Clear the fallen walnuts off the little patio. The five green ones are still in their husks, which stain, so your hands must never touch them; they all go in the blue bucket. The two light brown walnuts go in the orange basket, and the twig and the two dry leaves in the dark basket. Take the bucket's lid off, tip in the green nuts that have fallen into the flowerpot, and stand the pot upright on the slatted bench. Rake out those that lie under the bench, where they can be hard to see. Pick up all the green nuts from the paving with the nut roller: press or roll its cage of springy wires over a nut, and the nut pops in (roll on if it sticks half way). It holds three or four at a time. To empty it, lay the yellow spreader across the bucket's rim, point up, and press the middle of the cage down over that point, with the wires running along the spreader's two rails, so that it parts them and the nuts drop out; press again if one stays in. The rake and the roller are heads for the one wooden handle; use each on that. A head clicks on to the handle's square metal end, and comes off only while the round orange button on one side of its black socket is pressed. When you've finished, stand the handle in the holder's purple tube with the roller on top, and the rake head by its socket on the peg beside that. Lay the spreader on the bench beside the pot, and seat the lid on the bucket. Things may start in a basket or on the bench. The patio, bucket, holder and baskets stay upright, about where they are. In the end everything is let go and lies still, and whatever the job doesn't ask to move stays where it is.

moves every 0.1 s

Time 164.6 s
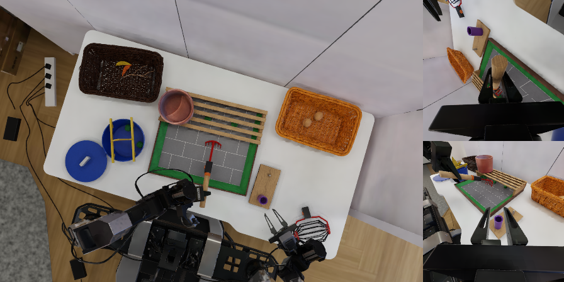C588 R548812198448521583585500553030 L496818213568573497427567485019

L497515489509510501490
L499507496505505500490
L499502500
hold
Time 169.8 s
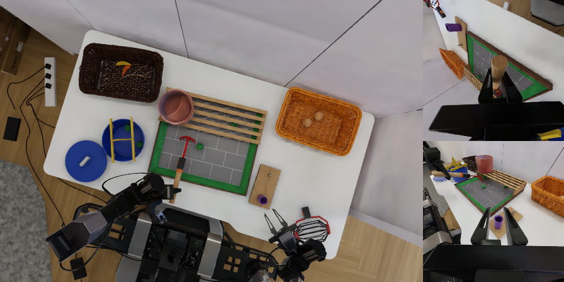C588 R548812198448521583585500553030 L469822217565576500424565495019

L499498501
L499499501
hold
hold
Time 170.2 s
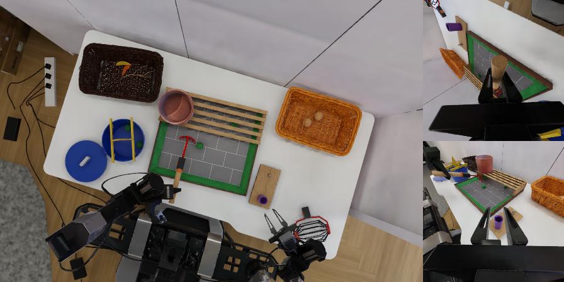C588 R548812198448521583585500553030 L469822217565576500424565495019

hold
hold
hold
hold
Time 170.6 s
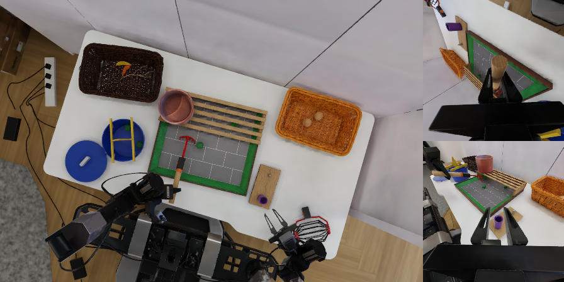C588 R548812198448521583585500553030 L469822217565576500424565495019

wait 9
L501511504503500499490
L502523507507500497490
L500535510508500498490
L499542510508500499490
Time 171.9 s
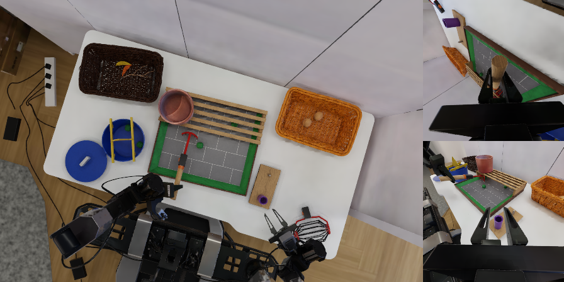C588 R548812198448521583585500553030 L471829221569572508428569503019

L502533521506499499490
L504523530504499500490
L508513539504499500490
L511508541504500499490
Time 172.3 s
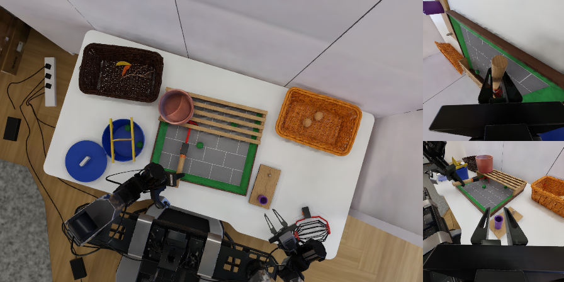C588 R548812198448521583585500553030 L472837232570571514428569508019

L506507540
L500508538502499500490
L485506526
L474504514
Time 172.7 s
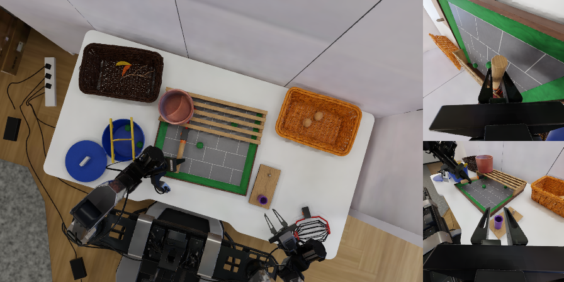C588 R548812198448521583585500553030 L470839245570570516429570510019

L470502504
L472500500
L482499489
L490498481
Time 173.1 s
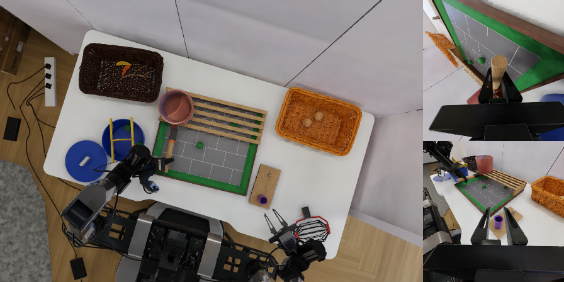C588 R548812198448521583585500553030 L461839244570570517429569509019

L495497474498501500490
L498495470496501501490
L499494471496501501490
L498494470496501501490
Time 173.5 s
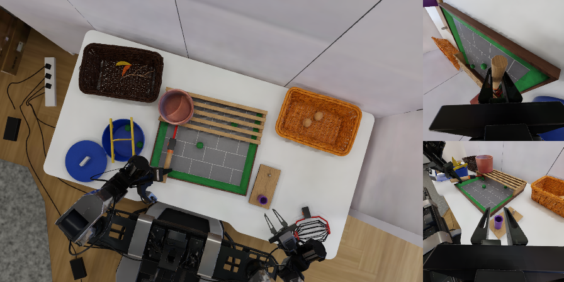C588 R548812198448521583585500553030 L460837234570570513429570506019

L497493473495501502490
L498491475494501502490
L500488481493500502490
L501487485493501502490
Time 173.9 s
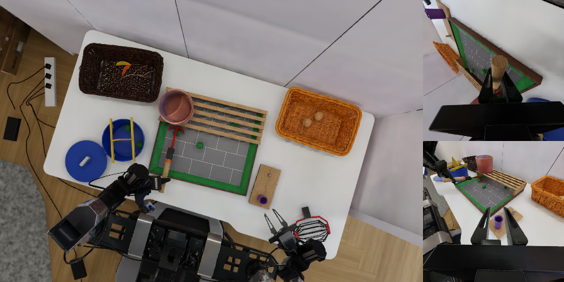C588 R548812198448521583585500553030 L458834225567574507426568499019

L502485489493501501490
L502485491493501501490
L502484492493500501490
L502484492492500501490
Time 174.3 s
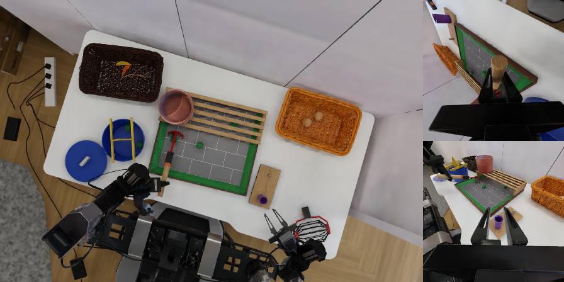C588 R548812198448521583585500553030 L458828222566575500425566493019

L503475497493501501490
L504467504494501501490
L516464504499501500490
L526468500502502499490
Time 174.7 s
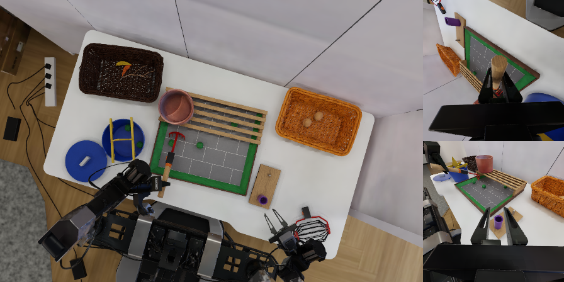C588 R548812198448521583585500553030 L461817222565576495424564489019

L544488486506504498490
L557507477509506497490
L556525472509507498490
L549533474508506499490
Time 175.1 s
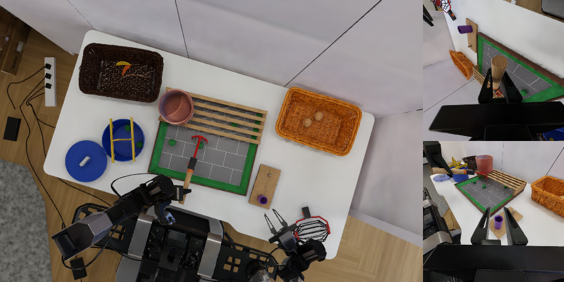C588 R548812198448521583585500553030 L481818216569573501427569502019

L534528480505505500490
L523523485503504500490
L511512493
L504505497
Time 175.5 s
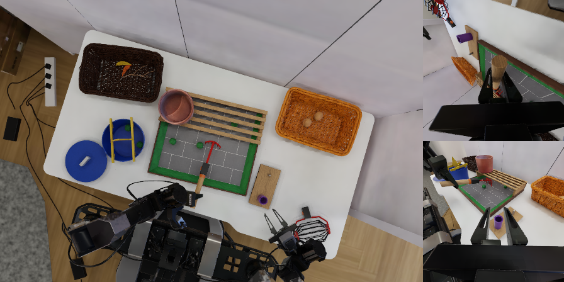C588 R548812198448521583585500553030 L489825212569572502428569507019

L501502497
L501502498
L501502498
L501502498
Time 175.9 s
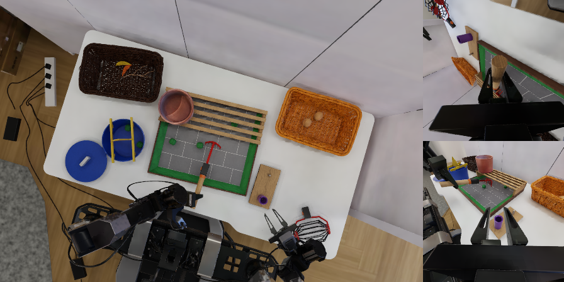C588 R548812198448521583585500553030 L489825212569572501428569507019

L500501499
hold
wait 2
L501512503503500499490
L502523506505500498490
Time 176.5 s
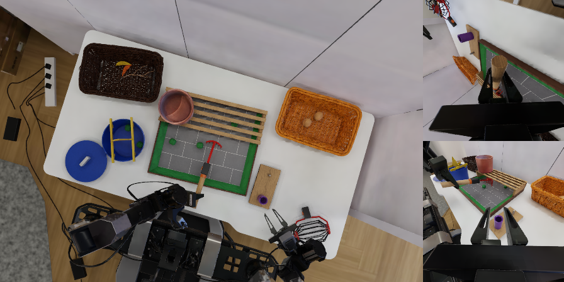C588 R548812198448521583585500553030 L490827213571571504429570509019

L501536507507500499490
L501540508508500500490
L504531517507501500490
L507523526505501500490
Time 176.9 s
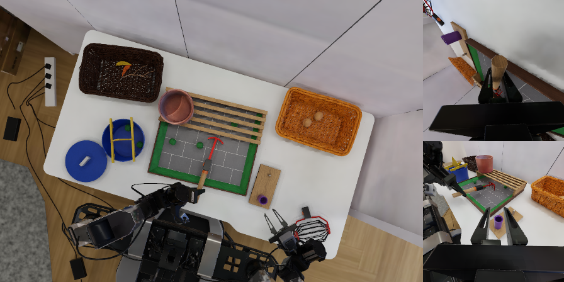C588 R548812198448521583585500553030 L491840217571570510430569517019

L511512536504499498490
L513505541503499497490
L513504541503499498490
L512505542
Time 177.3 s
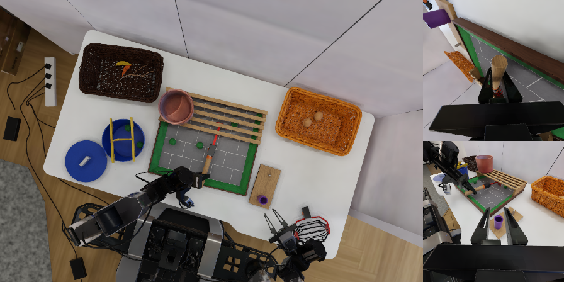C588 R548812198448521583585500553030 L496843231573567514432570520019

L517505534502500499490
L521504527
L527501510
L530499497
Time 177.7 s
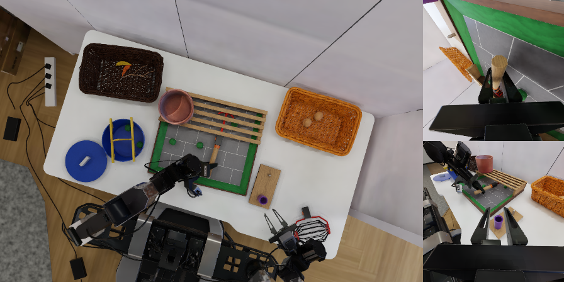C588 R548812198448521583585500553030 L504845240573567515432570520019

L527499486
L522499482
L508499480
L498499479
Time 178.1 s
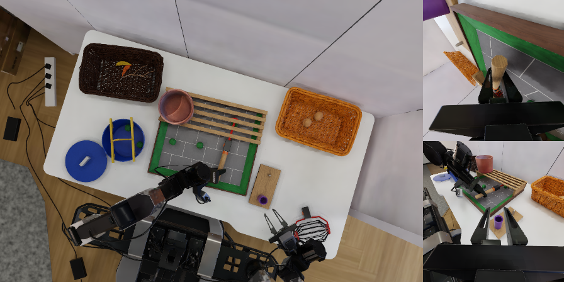C588 R548812198448521583585500553030 L510845233573567515432570521019

L493496475499500501490
L492493473498500501490
L492491472497501500490
L492492473
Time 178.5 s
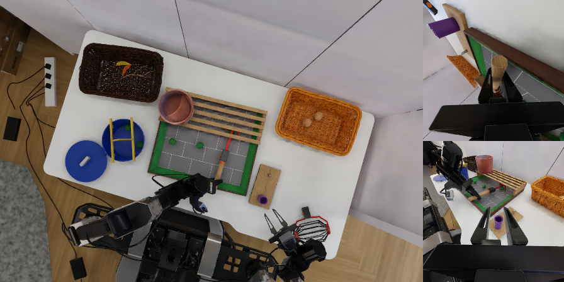C588 R548812198448521583585500553030 L507843223572568513431570518019

L491492475497500501490
L492491475496500502490
L494487480495501502490
L495485484493501502490
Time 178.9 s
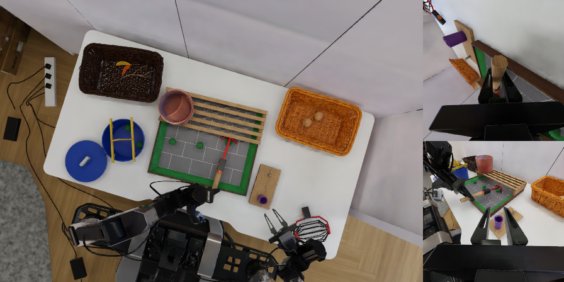C588 R548812198448521583585500553030 L504840215570571509429569514019

L496484490492500502490
L499482493493500502490
L500481495493500502490
L500481496492500502490
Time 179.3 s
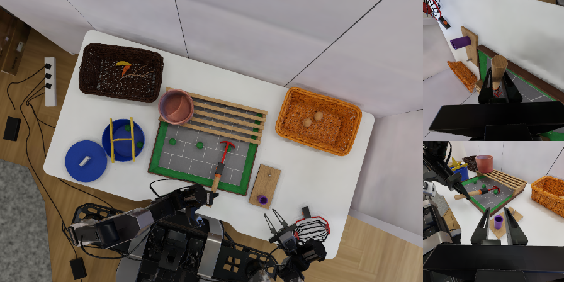C588 R548812198448521583585500553030 L503835211567574501426567506019

L500481496492500501490
L499481498492500501490
L499480499493500502490
L499478501493500502490
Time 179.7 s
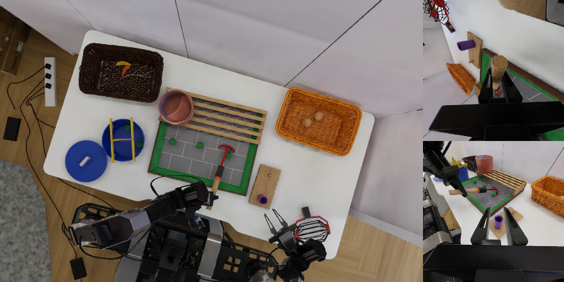C588 R548812198448521583585500553030 L503829209565576492424565500019

L502469504494500501490
L503462509495499501490
L504463510496499500490
L503468508497499499490
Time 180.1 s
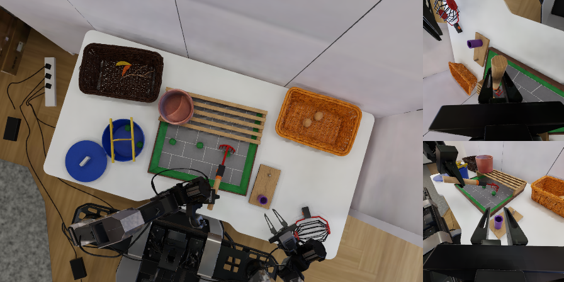C588 R548812198448521583585500553030 L504818211563577487422563495019

L501482505
L500492503
L499498501
L499498501
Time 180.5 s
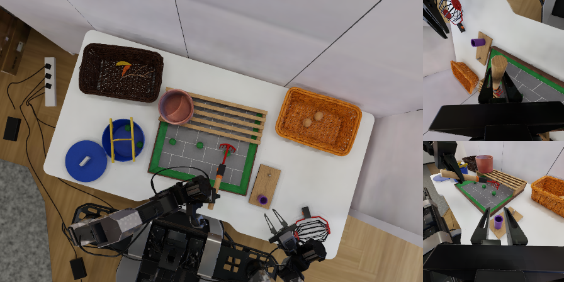C588 R548812198448521583585500553030 L504815212563577487422563495019

L499499501
L499498501
hold
hold
hold
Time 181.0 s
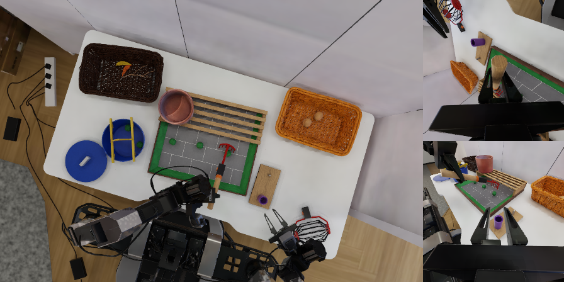C588 R548812198448521583585500553030 L504815212563577487422563494019

hold
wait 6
L502494506495494499490
L503487513490488499490
L503476524484480498490
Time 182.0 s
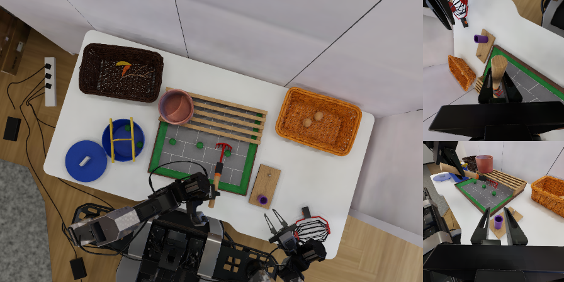C588 R548812198448521583585500553030 L504811215565575486425562477019

L503470531479474498490
L500468535476471498490
L498467536474471498490
R495494490495503502517 L495472536473472497490
